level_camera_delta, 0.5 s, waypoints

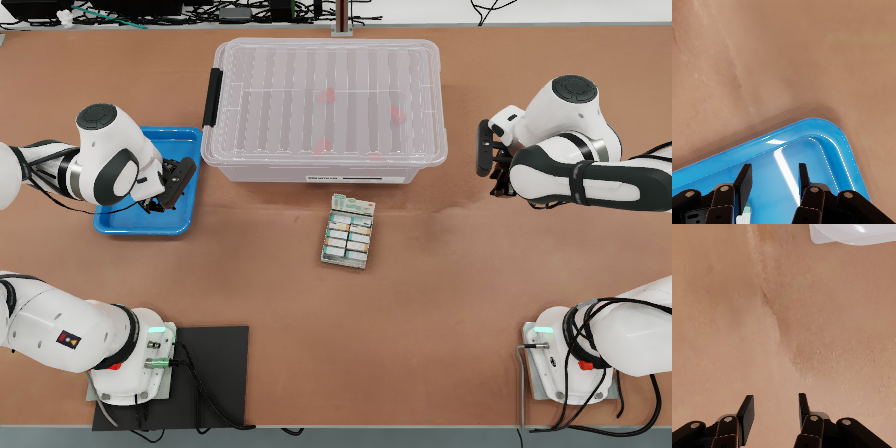R 381 888 428, 0 100 0, 13 0 99, 42. L -426 948 419, 1 100 -2, -39 -2 -92, 42. Camera 1040, -1 94 35, 100 1 0

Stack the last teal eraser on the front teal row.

R500500500500500500499 L449504559502509501501
